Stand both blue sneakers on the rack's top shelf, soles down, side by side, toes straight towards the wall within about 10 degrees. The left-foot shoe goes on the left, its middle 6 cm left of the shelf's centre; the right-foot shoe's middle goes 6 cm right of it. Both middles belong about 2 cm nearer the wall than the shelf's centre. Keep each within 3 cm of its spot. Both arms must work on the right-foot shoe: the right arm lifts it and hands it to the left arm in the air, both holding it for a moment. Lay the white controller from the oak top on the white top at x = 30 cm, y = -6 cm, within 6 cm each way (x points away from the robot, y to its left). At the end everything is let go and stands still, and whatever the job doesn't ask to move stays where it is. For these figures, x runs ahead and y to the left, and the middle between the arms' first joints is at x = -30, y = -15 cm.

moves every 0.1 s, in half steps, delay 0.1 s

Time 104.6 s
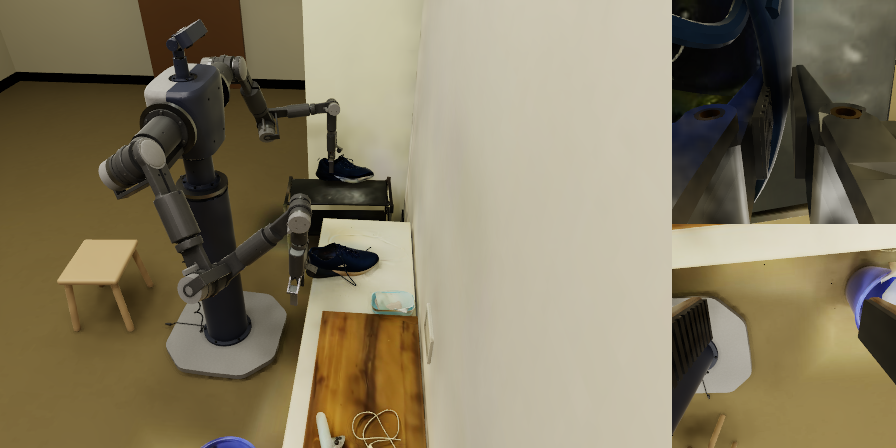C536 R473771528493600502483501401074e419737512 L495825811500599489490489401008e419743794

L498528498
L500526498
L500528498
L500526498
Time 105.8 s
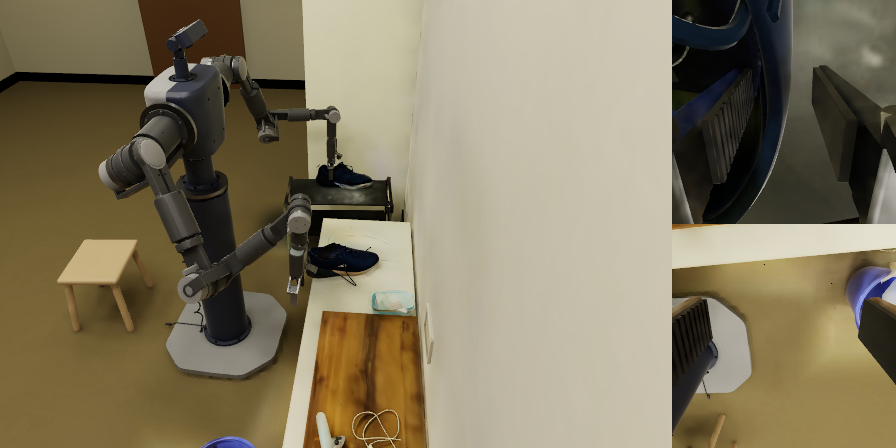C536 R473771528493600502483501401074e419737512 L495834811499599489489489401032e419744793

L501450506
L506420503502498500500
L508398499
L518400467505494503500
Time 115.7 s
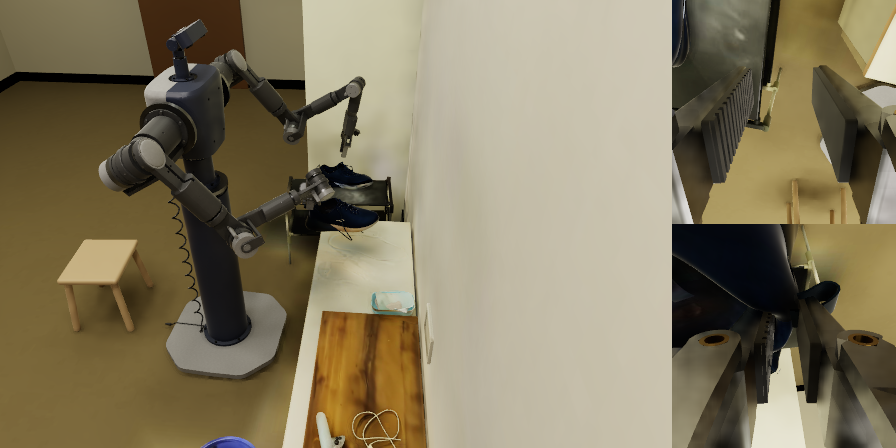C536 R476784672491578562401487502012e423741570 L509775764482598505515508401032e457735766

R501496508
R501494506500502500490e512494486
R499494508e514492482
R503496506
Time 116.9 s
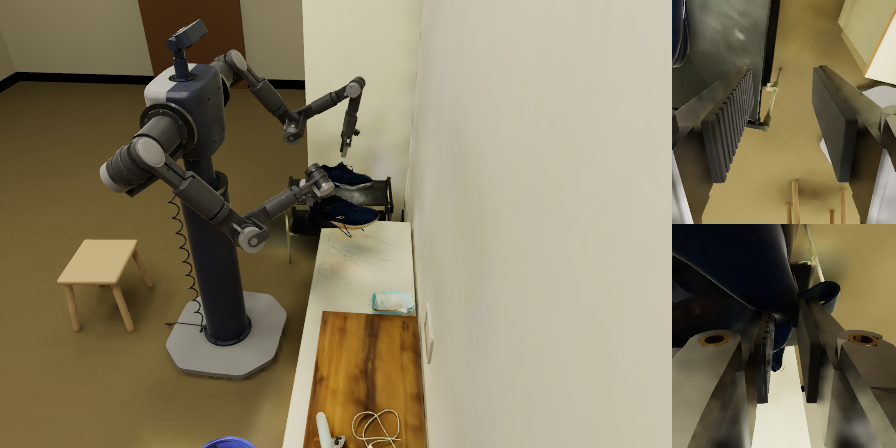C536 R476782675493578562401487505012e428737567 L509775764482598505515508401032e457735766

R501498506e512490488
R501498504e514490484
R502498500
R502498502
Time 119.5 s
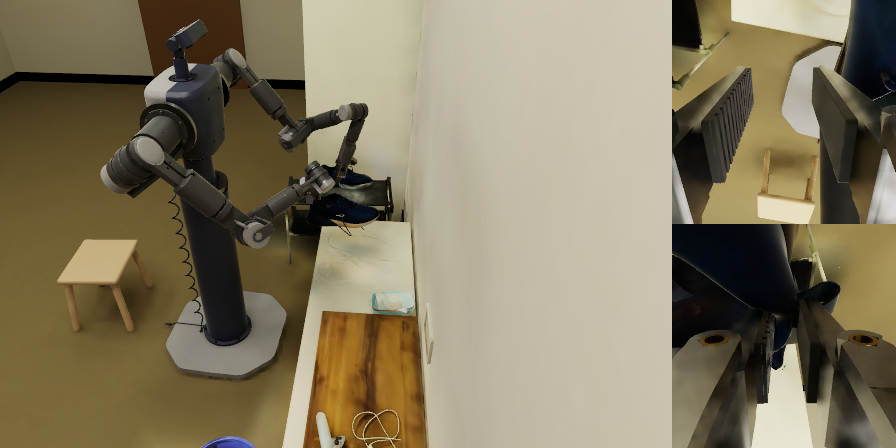C536 R476781678493578562401487505012e430735565 L498771691472595512507514401032e467727729

L478484441504504499500e502484459
L492492475e502494484
L499498494
hold
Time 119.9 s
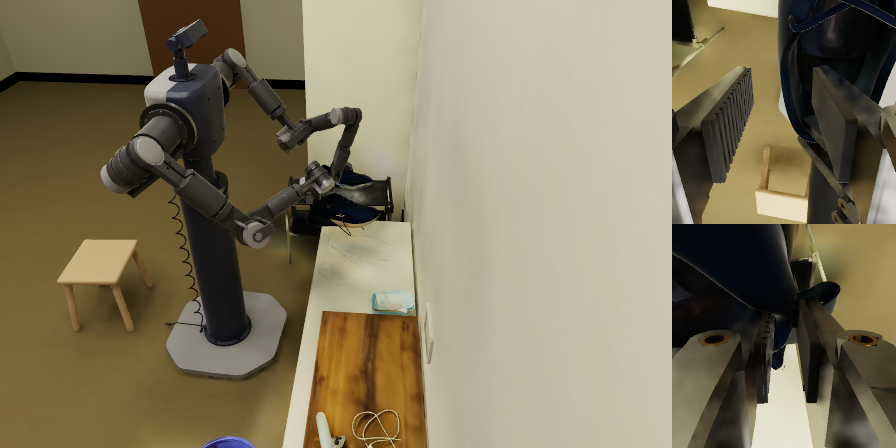C536 R476781677493578562401487505012e430735565 L495769683472595514505516401032e468724722

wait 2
L498512502
L494524503
L493528505498500500500
L495524505e502506530
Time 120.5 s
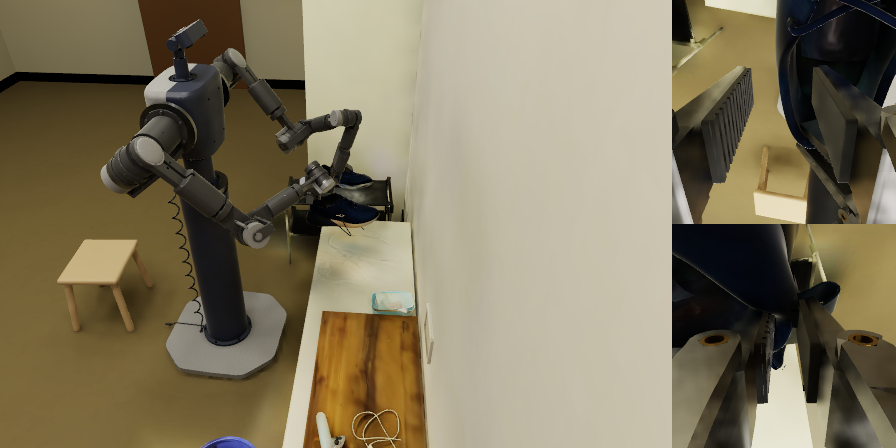C536 R476781677493578562401487505012e430735565 L494772683472595513506515401032e467725724

L495522505e506502531
L495522511
L497522506
L495520505498500500500
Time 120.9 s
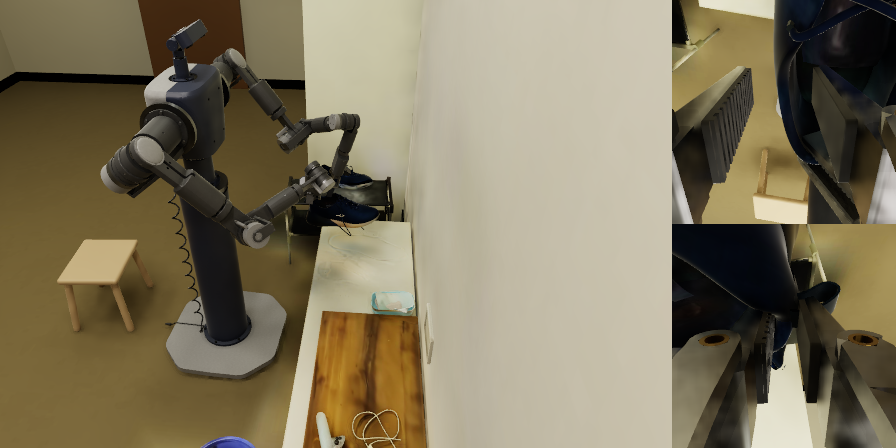C536 R476781677493578562401487505012e430735565 L494777684472595513506515401032e467727728

L494518503
L494516503e505500522
L496514503e507496521
L501514508
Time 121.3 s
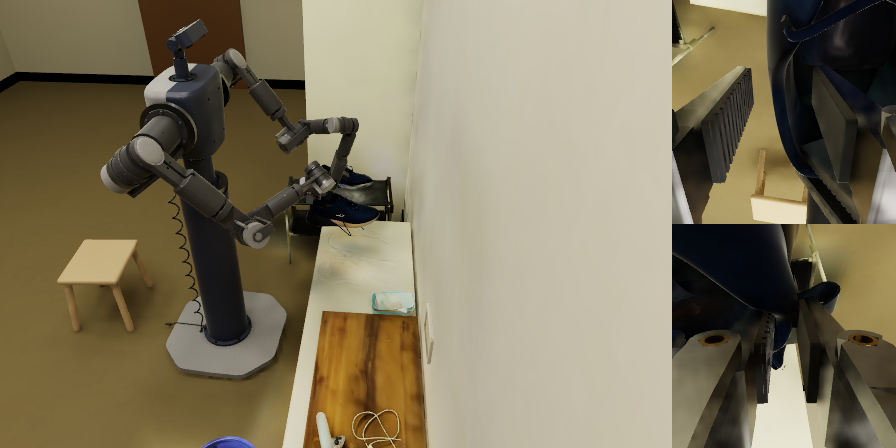C536 R476781677493578562401487505012e430735565 L492780684472595512505514401032e467728730

L499510504
L496510503
L496510503
L498508502e506496513
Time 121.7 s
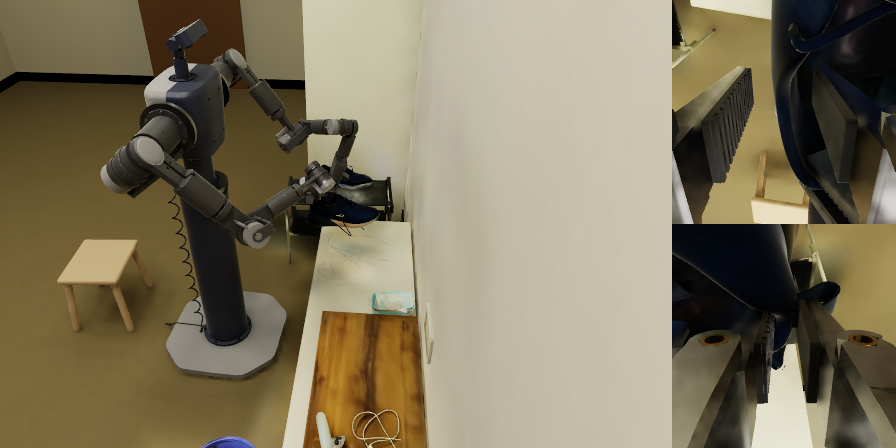C536 R476781677493578562401487505012e430735565 L492782685472595512506514401032e467729732

L498508502e506494515
L501506504
L498506502
L498506502
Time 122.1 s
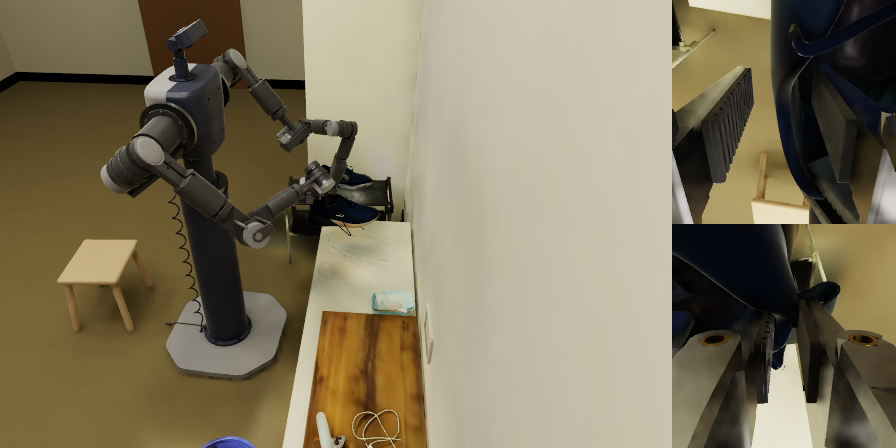C536 R476781678493578562401487505012e430735565 L492784685472595512505514401032e467729734

L498504502
L498504500
L498506500
L498506500
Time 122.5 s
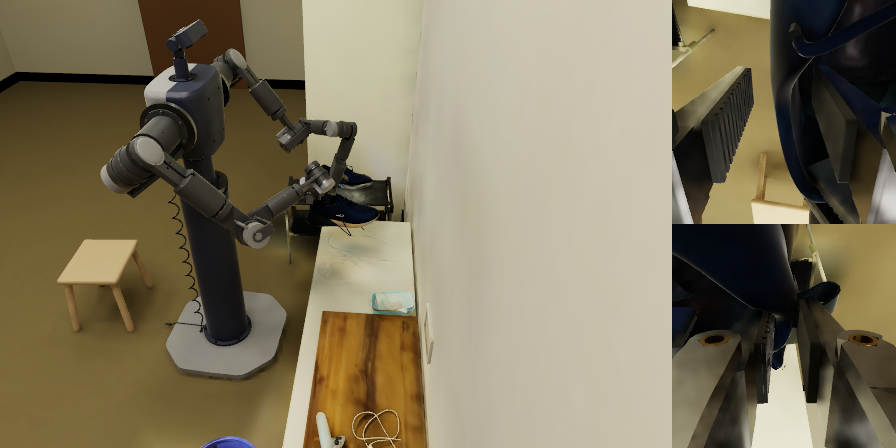C536 R476781677493578562401487505012e430735565 L491785685472595512505514401032e467729734

L498504500e506494511
L498504502e508494511
L503504506
L500504502
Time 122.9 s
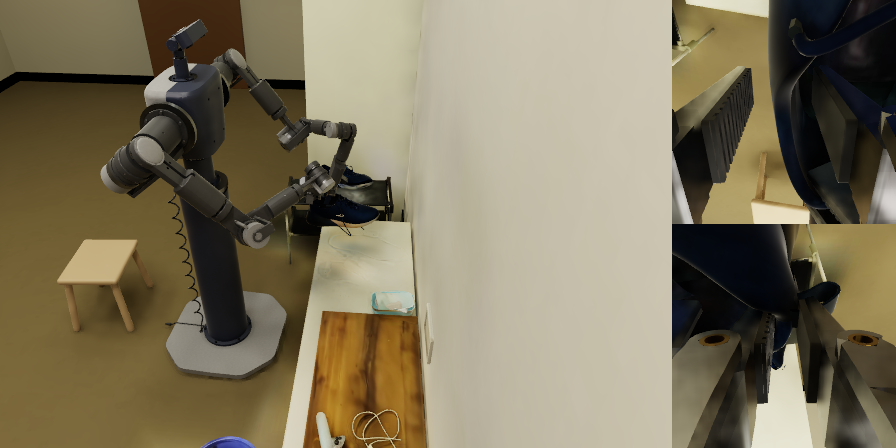C536 R476781678493578562401487505012e430735565 L491786685472595512505514401032e467729735

L498504500
L498504502
L500504500500502500467
L500502500500502500467
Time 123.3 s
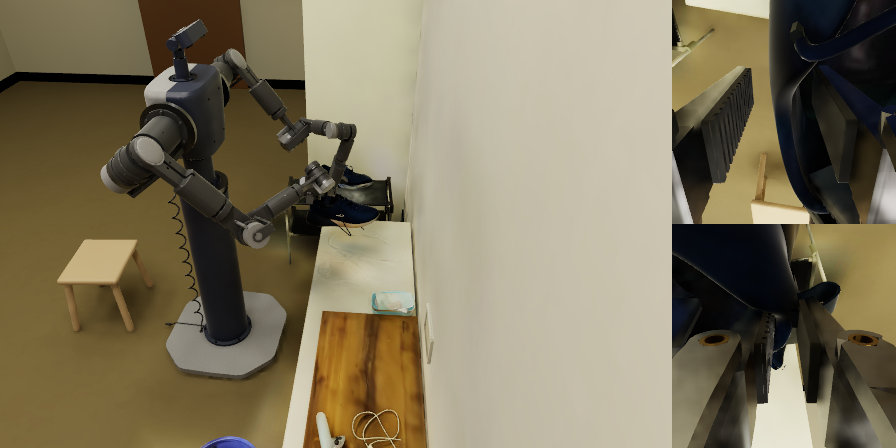C536 R476781678493578562401487505012e430735565 L491786685472595512505514401021e467729736

L500500500500500500479
L500500500500500500492
L500500500500500500492
L500500500500500500492
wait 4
R500500500500500500521
R500500500500500500521
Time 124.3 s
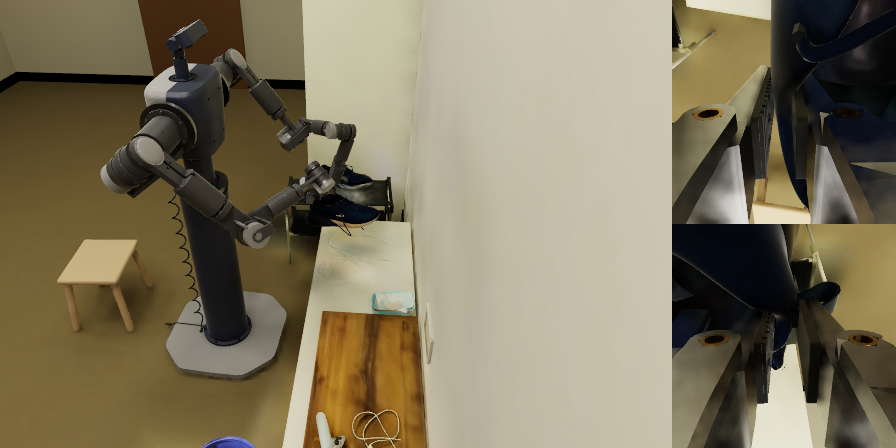C536 R476781677493578562401488505013e430735565 L491786685473595512505514401009e467729736

R500498500500500500518
R498500500500500500505 L500500500500500500494
L500500500500500500494
L500500500500500500494
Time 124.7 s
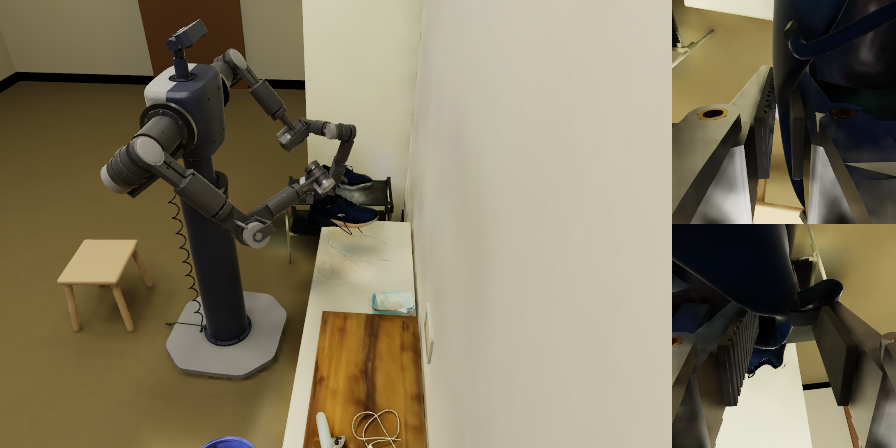C536 R476781678494578562401488505030e431735565 L491787685472595512505514401007e467729736

hold
R502480486
R504462469
R511442448
R511430434496500499500
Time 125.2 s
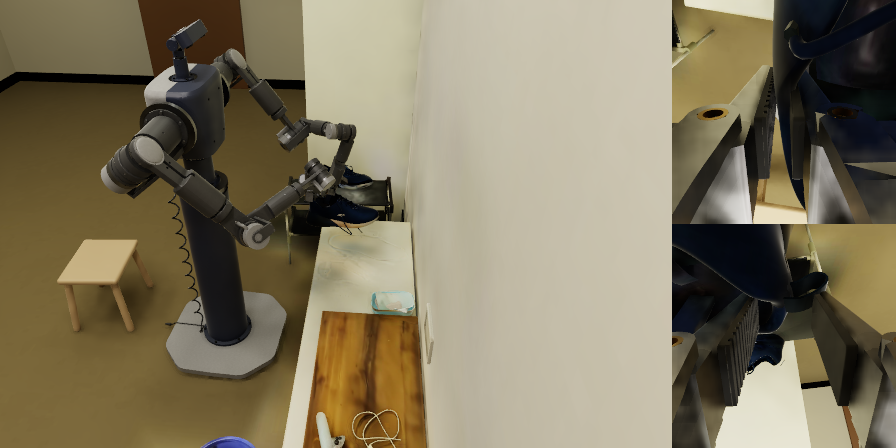C536 R476775674493578562401487504030e432733562 L491787685472595512505514401007e467729736

R517428417486496498506
R518434413478492499506
R523434408473490498509
R523436406471490496507
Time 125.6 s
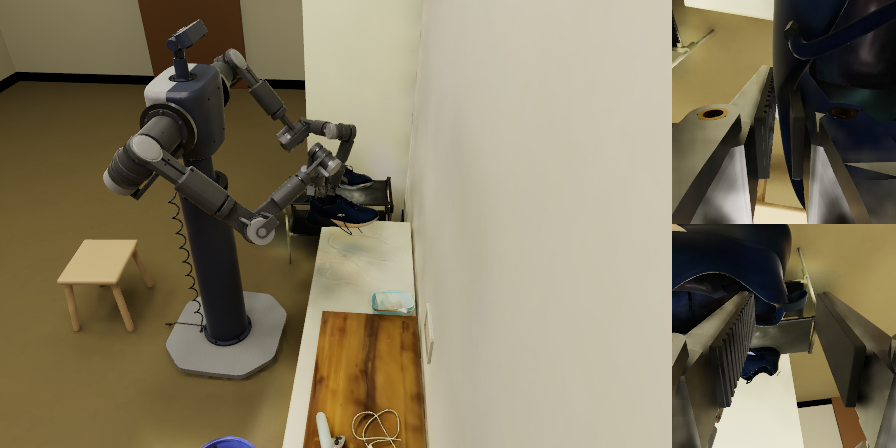C536 R478760654489586549401487501035e442723556 L491787685472595512505514401007e467729736

R523438406471490496509
R521438408471490498507
R520438410471490498509
R519438408469490498507
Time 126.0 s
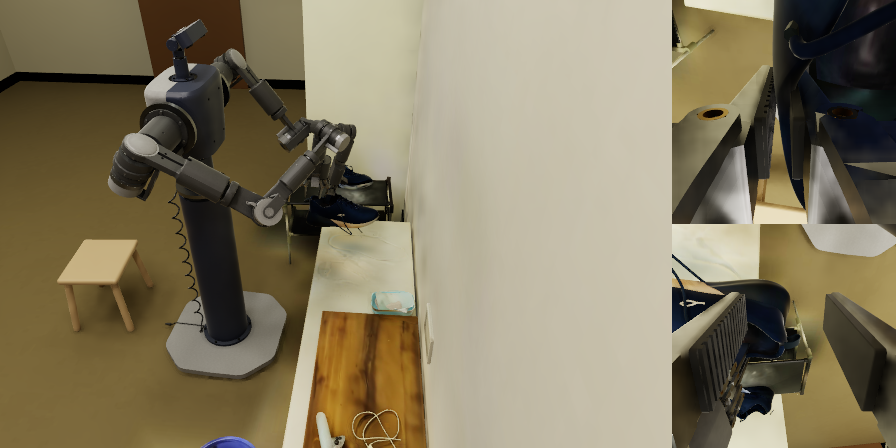C536 R481749636487594531401488496043e450708553 L491787685472595512505514401007e467729736

R521436406469490498509
R520438410471490496507
R518440411471490496509
R518442415473492498507
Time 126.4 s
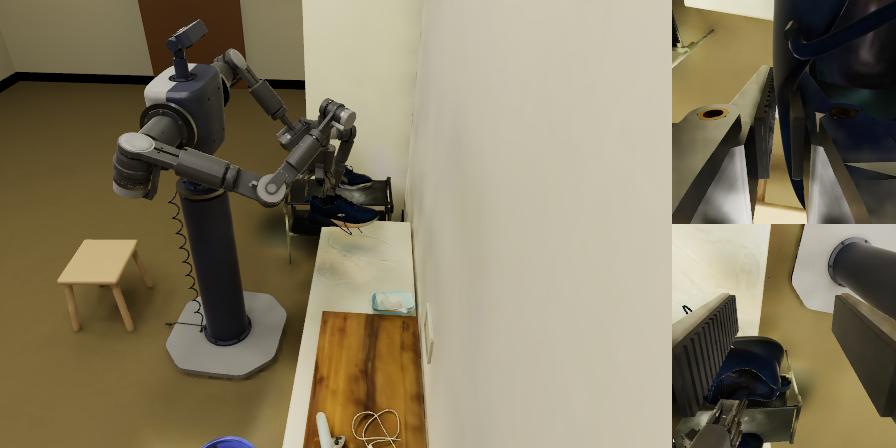C536 R484735614486599506401487490053e456691552 L491787685472595512505514401007e467729736

R513456436480494499506
R510468456486496498500
R505484477492498499500
R503496494
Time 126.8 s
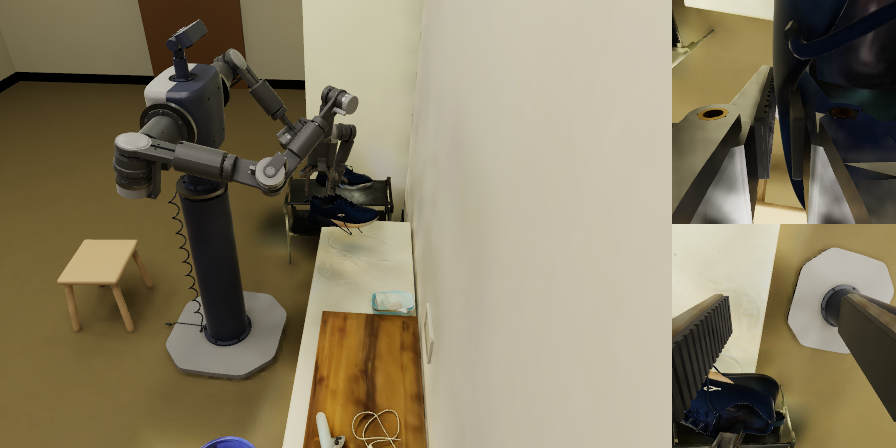C536 R486728604487599494402486488057e458683551 L491787685472595512505514401007e467729736

hold
hold
hold
L502510514e498504512
L509536553498498502494e488516546
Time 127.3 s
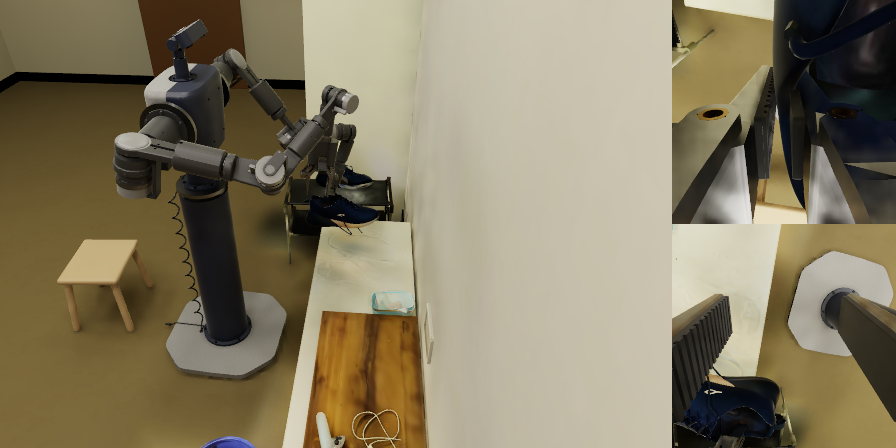C536 R486729604487599494402486488057e458682551 L491787686473595512505514401007e466730740

L518570611499498504494e476528588
L519594667e461534627
L516604718e445530655
L510600759506500499494e433516671
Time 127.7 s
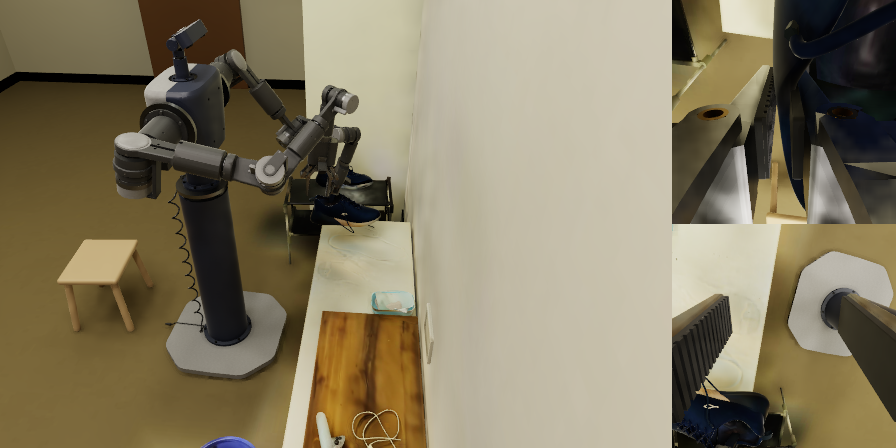C536 R486729604487599494402486488057e458682551 L495804716471595510503512401007e459734760

L501582779510504497494e425498672
L494556792515508494494e422478664
L490528778519510493494e426462646
L487504738520512495494e437456616
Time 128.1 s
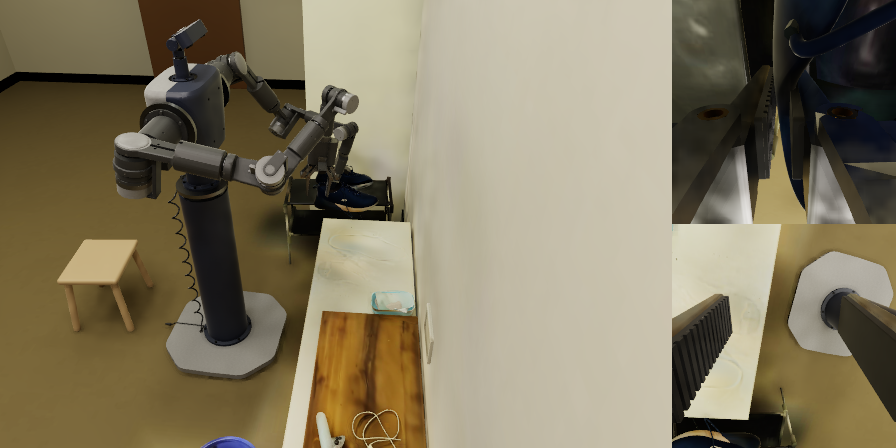C536 R486729604487599494402486488057e458682551 L496817772476595520497519402007e446732790

L488488689518512496494e452458588
L494488614510506497494e469472553
L494494547e489488520
L498496512
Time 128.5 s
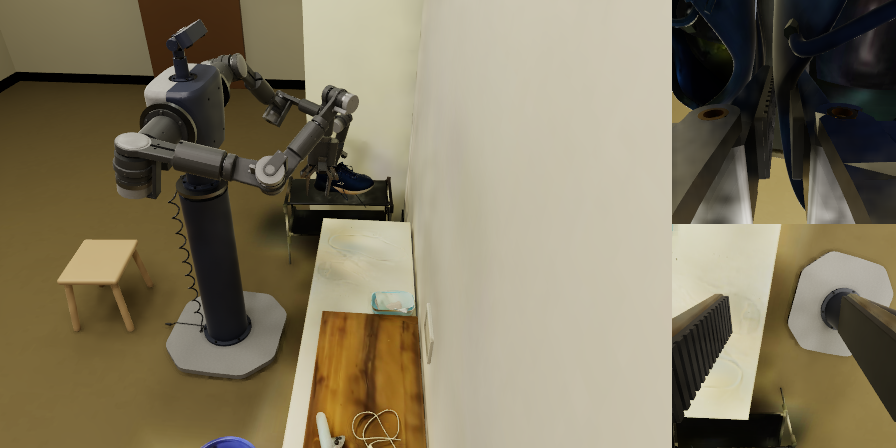C536 R486729604487599494402486488057e458682551 L495815799480594528492527404007e438726804

hold
hold
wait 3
L503512504
L501524506
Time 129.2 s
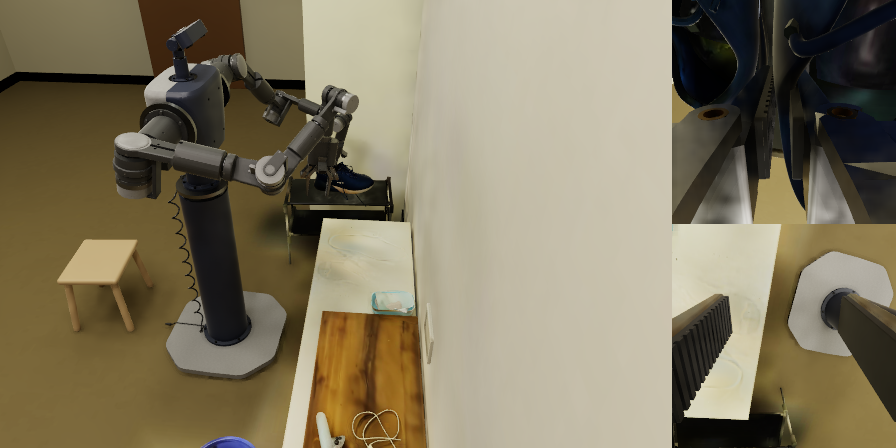C536 R486729604487599494402486488057e458682551 L495816799481594528492527404007e438726805

L499528506
L499520504
L498520502
L501526504498500500494
